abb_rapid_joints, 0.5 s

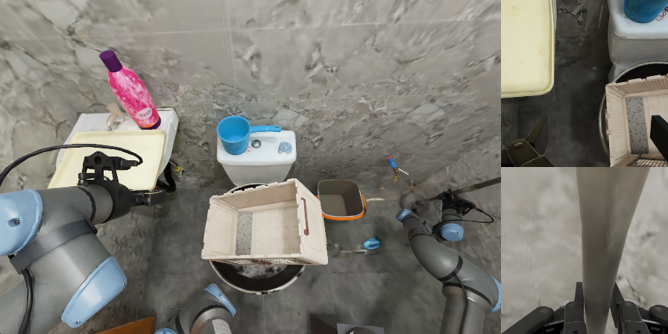R joints -128 -191 -35 31 95 -5, 697 -993 434, 81 -52 -26, -53 -85 6, 25. L joints -45 -54 -110 -85 69 39, 379 368 1028, 49 -1 -87, 2 -100 3, 87. Camera 190 59 1538, 49 6 -87, 7 -100 -3
T_ROB_R: MoveAbsJ [-127.8,-191.4,-34.6,30.6,95.1,-5.5], vmax, fine, tool0;
T_ROB_R: g_MoveTo 24.7;
T_ROB_L: MoveAbsJ [-44.9,-54.3,-109.7,-84.9,69.4,39.2], vmax, fine, tool0;
T_ROB_L: g_MoveTo 87.4;

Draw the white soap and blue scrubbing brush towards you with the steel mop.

T_ROB_R: MoveAbsJ [-131.8,-194.0,-34.5,31.7,106.1,-8.9], vmax, fine, tool0;
T_ROB_R: g_MoveTo 0.0;
